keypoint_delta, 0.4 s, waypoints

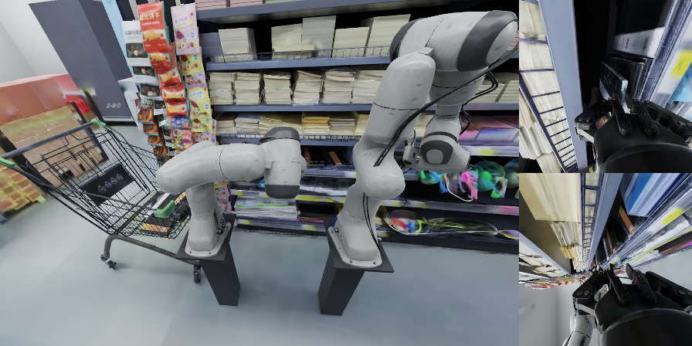R 506 524 804, -64 35 68, 24 94 -26, 35. L 11 603 1023, 1 37 93, -1 93 -37, 23. Camera 689, -3 58 81, 100 6 0

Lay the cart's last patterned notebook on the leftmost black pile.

R500500500499496501501504499 L514460451497524484495513498
